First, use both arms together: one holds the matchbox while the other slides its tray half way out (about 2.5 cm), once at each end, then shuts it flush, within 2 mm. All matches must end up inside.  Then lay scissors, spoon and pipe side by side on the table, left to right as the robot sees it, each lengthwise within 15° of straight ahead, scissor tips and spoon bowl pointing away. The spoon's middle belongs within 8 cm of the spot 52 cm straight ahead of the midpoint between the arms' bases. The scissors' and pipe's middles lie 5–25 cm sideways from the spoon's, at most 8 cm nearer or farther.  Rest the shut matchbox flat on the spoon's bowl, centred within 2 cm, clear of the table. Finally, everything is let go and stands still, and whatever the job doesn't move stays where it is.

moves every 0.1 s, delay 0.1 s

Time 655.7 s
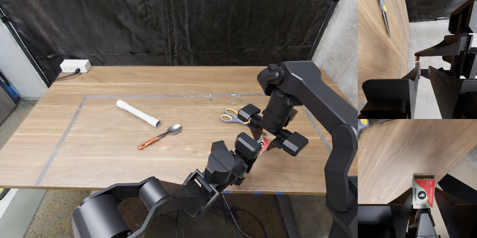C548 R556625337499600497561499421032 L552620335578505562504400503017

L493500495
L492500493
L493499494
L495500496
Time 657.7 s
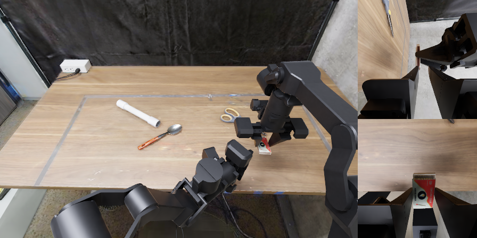C548 R556625337499600495599502516032 L545621330578505562504400503017

R500500500500444500500 L500502500
R499500500500444500500 L500502500
R500500500500444500500 L500503500
R500500499500443500500 L500502500
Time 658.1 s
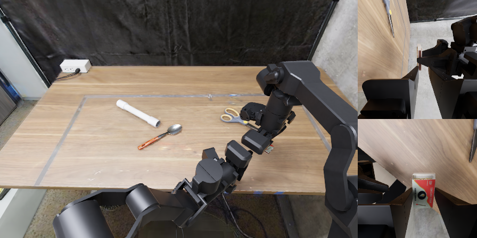C548 R556625337501600495559504581032 L545621329578505562504400503017

R500500500500444500500 L499502501
R500500500500444500500 L500502500
R500500500500444500500 L500502500
R501500500500444500500 L500503500
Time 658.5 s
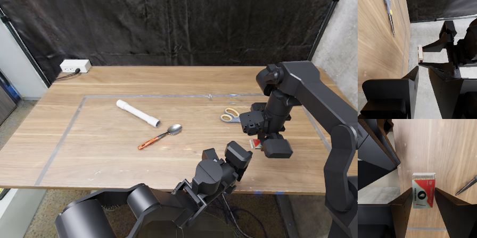C548 R556625337502600495484505599032 L545622329578505562504400503017

R500500500500443500500 L500502500
R500500500500466500500
R500500500500489500500
hold
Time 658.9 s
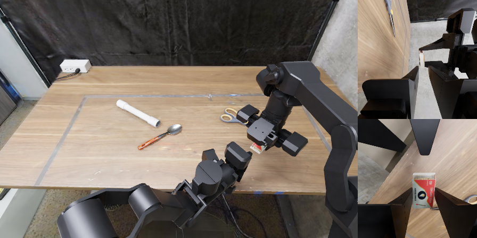C548 R556625337502600496439504579032 L545623329578505562504400503017

hold
hold
hold
L503501504
L506500508
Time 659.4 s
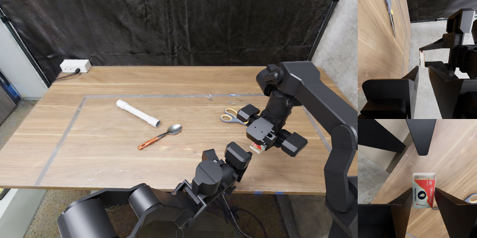C548 R556625337502600496439504579032 L545623330578505562504400503017

L506499506
L505499506
L505500506
L506500506
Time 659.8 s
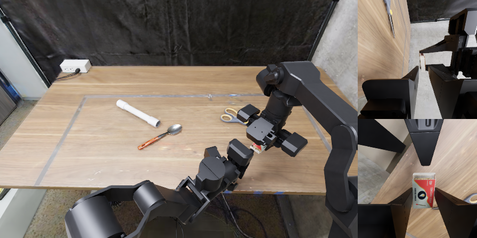C548 R556625337502600496439504579032 L547623332578505563504400503017

L503501504
L503500504
L504499504
L505499504
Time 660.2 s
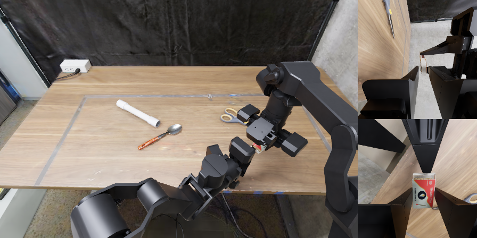C548 R556625337502600496439504579032 L549623334578505563504400503017

L505499502
L504500502
L501500501
hold
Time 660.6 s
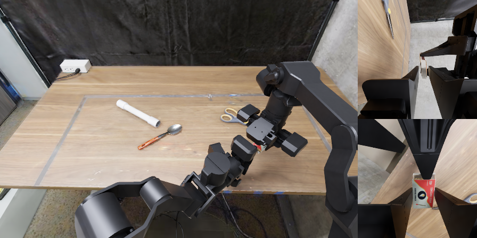C548 R556625337502600496439504579032 L550623335578505563504400503017

L500501500500500500495
L500499501500500500495
L500499501500500500493
hold
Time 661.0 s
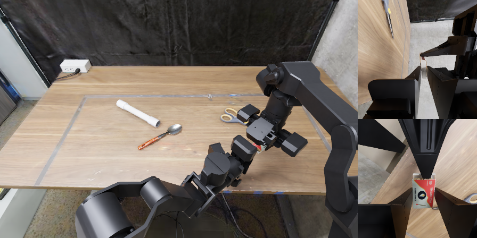C548 R557625337502600496439504579032 L550623335578505563504400503009

hold
hold
hold
hold
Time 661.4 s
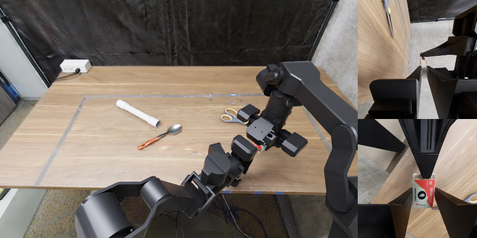C548 R557625337502600496439504579032 L550623335578505562504400503008

L499499498
L498500497
L496501497
L496501498
L497501498
L497501498
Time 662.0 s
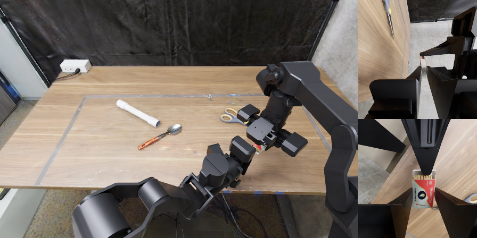C548 R557625337502600496439504579032 L549623334578505562504400503008

L497500496
L497500498
L496501498
L496501497
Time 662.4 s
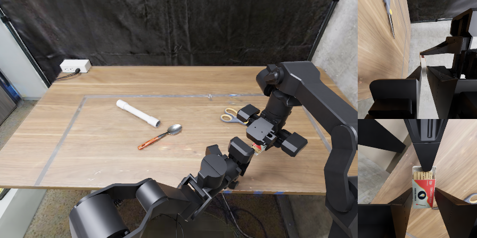C548 R556625337502600496439504579032 L548623333578505562504400504008

L496500497
L497501498
hold
hold
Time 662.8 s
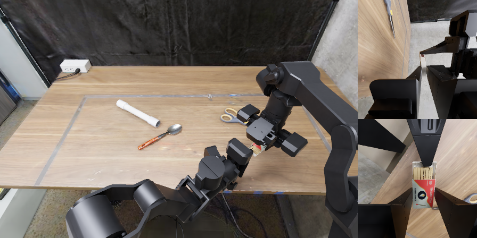C548 R556625337502600496439504579032 L547623333578505563504400503008

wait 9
L500500500500500500507
L500500500500500500507
L500500500500500500505
hold
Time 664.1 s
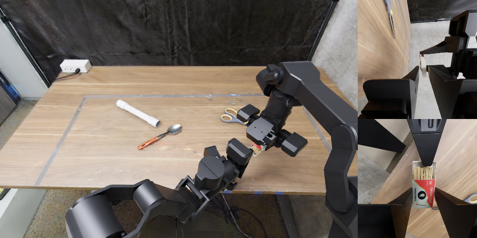C548 R556625337502600496439504579032 L547623332578505562504400503015

hold
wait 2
L496500496
L491500493
L492500494
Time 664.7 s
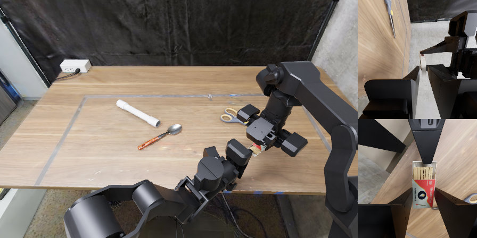C548 R556625337502600496439504579032 L545623331578505562504400503014

L496500498
hold
L500500500518500514500
L500500500536500528500
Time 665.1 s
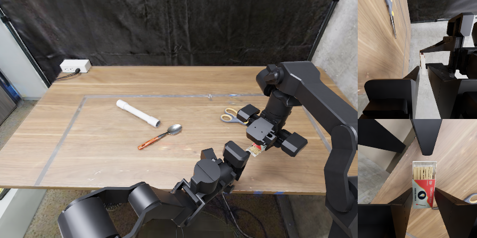C548 R556625337502600496439504579032 L544623330578505562508400497014

L500500500545500535500
L500499500545500534500
L500501500544500534500
L500500500544500534500
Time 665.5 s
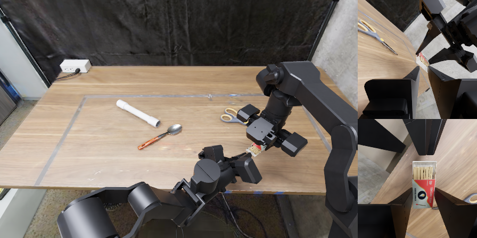C548 R556625337502600496439504579032 L545622330578504562550437441014

L500500500545500535500
L500499500544500534500
L504499503527500521500
L508500506509500507500
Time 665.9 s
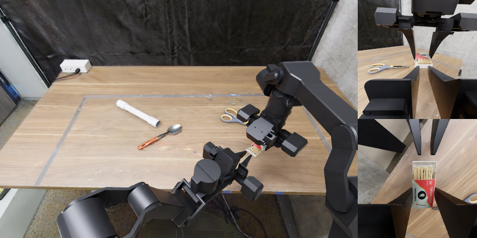C548 R556625337502600496439504579032 L546621329579503562562502421014

L510500508
L510501508
L506500504
L505500504
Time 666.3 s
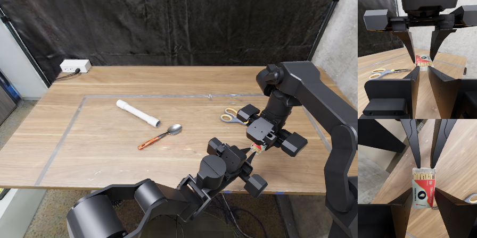C548 R556625337502600496439504579032 L550621332579503562562500421014

L507501505
L506501505
L504501504
L503501503
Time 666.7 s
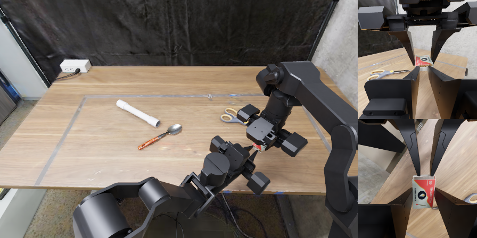C548 R556625337502600496439504579032 L552622333579503562562500421014

L504500504
L504501504
L502501502
L501500500
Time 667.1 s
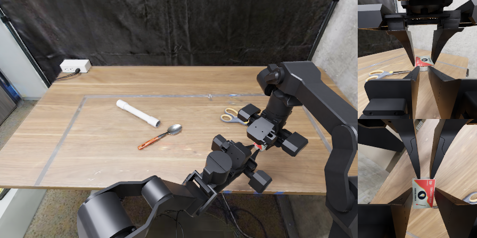C548 R557625337503600497439504579032 L553622334579503562562500421014

L498500499
L496501497
L495501497
L496501497
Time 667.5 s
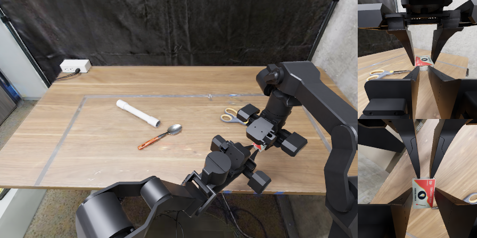C548 R556625337502600496439504579032 L552622334579504562562500421014

L497500497
L497500498
L497499498500500500526
L497500497500500500526
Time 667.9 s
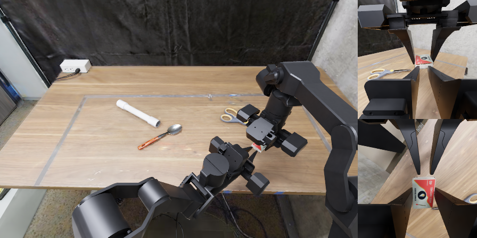C548 R556625337502600496439504579032 L551622333579504562562500421027

L496499497500499500513
L496500497
L497499497
L496500498
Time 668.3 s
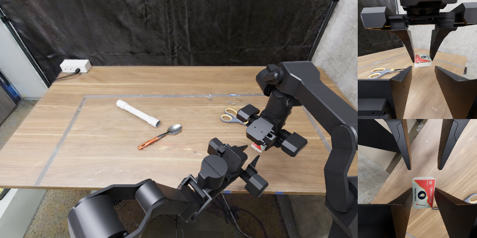C548 R556625337502600496439504579032 L549622331579504562562500421039

L497500497
L497501498
L498499499
hold
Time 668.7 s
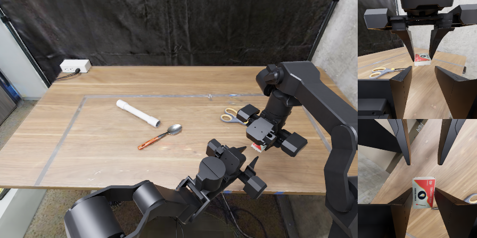C548 R556625337502600496439504579032 L548622330579504562562500421039

hold
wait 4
R503503501500499500500
R512508502500497500500
R523515505500494500500
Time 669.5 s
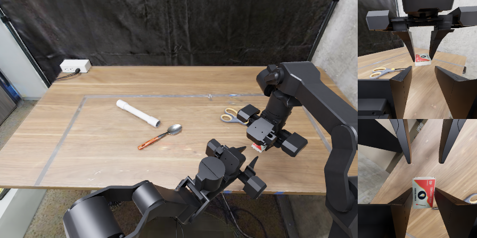C548 R558627337502600496438504578032 L548622330578504562562500421039

R534522506500492500500
R542528505500490500500
R547531502500489500500
R549533499500488500500
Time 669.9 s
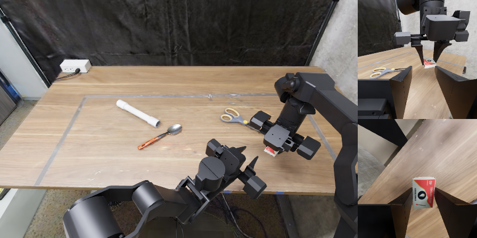C548 R574637339501600497428503570032 L548622330578504562562500422039

R548533495499488500500
R545530492500489500500
R537525491500490500500
R528520491500493500500
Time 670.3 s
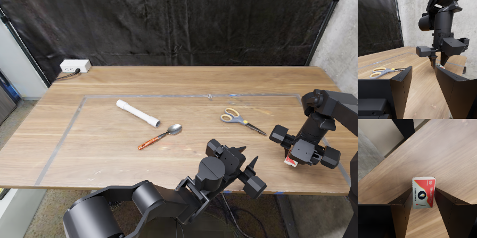C548 R592649336501600497419502558032 L548622330578504562562500422039

R517512495500496500500
R507505497
hold
hold
